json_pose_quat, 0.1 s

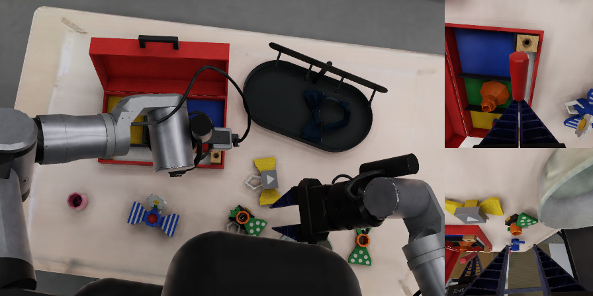R 218 -89 89, -14 60 -79, -97 -23 -1, 41. L 333 131 70, 8 -1 -100, -98 -19 -7, 4. Camera 137 10 1222, 18 2 -98, 14 -99 0
{"right": {"position": [0.218, -0.089, 0.089], "rotation": [0.205, -0.742, 0.586, 0.254], "gripper": 0.041}, "left": {"position": [0.333, 0.131, 0.070], "rotation": [0.022, -0.770, 0.637, -0.031], "gripper": 0.004}}

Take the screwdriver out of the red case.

{"right": {"position": [0.219, -0.089, 0.089], "gripper": 0.042}, "left": {"position": [0.331, 0.121, 0.073], "rotation": [-0.020, -0.779, 0.620, -0.093], "gripper": 0.000}}
